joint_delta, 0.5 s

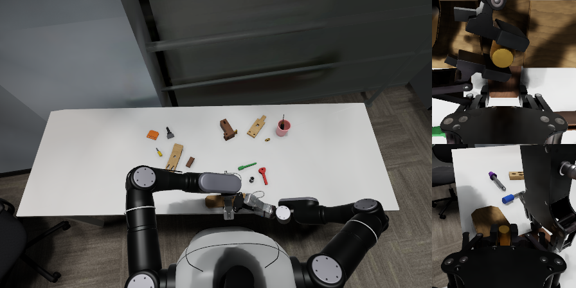R joints 63 52 -124 -106 49 -31 -9, 304 -9 51, 37 89 -25, 92 -38 -1, 16. L joints -92 9 123 -97 16 7 -60, 376 -5 19, 25 1 -97, -2 100 0, 37. Camera 59 29 1159, 43 0 -90, -5 -100 -2

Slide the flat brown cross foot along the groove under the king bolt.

R500500500500500500500484 L499500501483502515497463
